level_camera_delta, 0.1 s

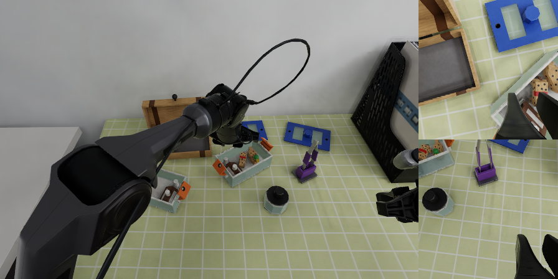R 321 403 212, -5 82 57, 100 0 9, 21. L 40 479 427, 8 92 39, 98 1 -22, 24. Camera 567, -2 74 67, 100 3 0

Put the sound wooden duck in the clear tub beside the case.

R500500500500500500501 L461502514500498499499
